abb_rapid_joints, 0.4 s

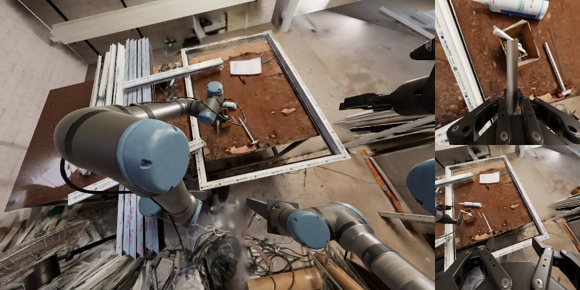R joints -72 -55 -110 -78 82 14, 379 -368 568, 48 0 -87, 2 -100 1, 87. L joints -98 -111 -112 -48 90 -14, 512 105 172, 1 0 -100, 10 -99 0, 25. Camera 84 -5 904, 35 12 -93, 14 -99 -8
T_ROB_R: MoveAbsJ [-72.5,-55.0,-110.2,-78.4,82.5,14.1], vmax, fine, tool0;
T_ROB_R: g_MoveTo 87.2;
T_ROB_L: MoveAbsJ [-98.0,-111.1,-112.0,-48.1,90.5,-14.1], vmax, fine, tool0;
T_ROB_L: g_MoveTo 25.3;

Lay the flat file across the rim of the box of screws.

T_ROB_R: g_MoveTo 87.3;
T_ROB_L: MoveAbsJ [-98.2,-115.0,-102.3,-53.6,91.1,19.7], vmax, fine, tool0;
T_ROB_L: g_MoveTo 0.1;
